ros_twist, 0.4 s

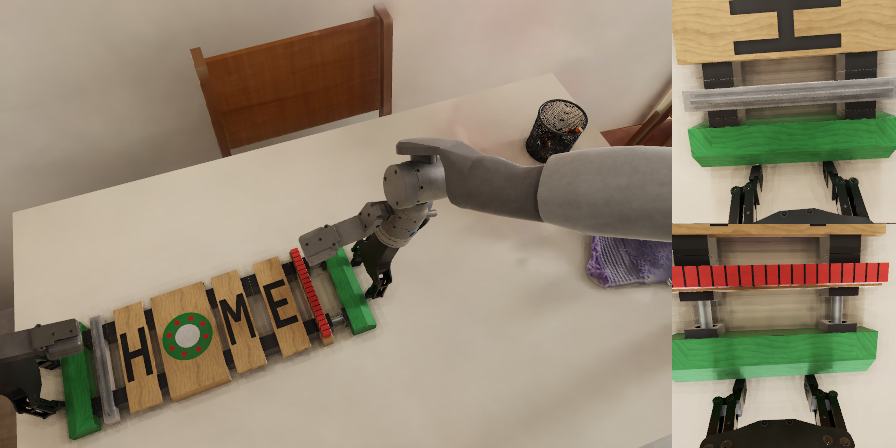R 470 -153 17, 3 25 -97, 100 2 3, 56. L 457 352 19, 4 -25 -97, -100 -4 -4, 59. Camera 121 20 811, 50 -18 -85, -33 -94 0

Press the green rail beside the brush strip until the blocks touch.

right_twist: {linear: {x: 0.000, y: 0.022, z: 0.002}, angular: {x: 0.00, y: 0.00, z: 0.00}}
right_gripper: {position: 0.055}
left_twist: {linear: {x: -0.001, y: -0.009, z: 0.002}, angular: {x: 0.00, y: 0.00, z: 0.00}}
left_gripper: {position: 0.059}
